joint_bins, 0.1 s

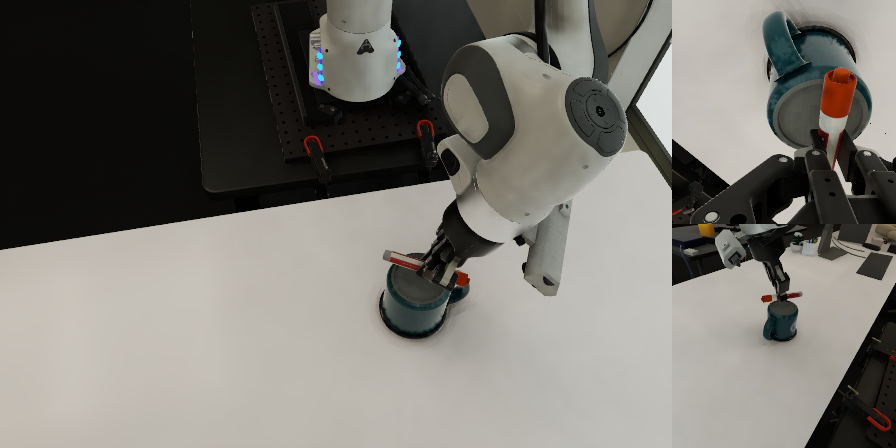R joints 19 13 -15 -132 -17 132 137, 473 -13 136, -17 -27 -95, 84 -54 0, 16. Camera 836 -219 816, -55 12 -82, 21 98 0

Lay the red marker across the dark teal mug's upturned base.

128 130 128 128 128 130 128 0
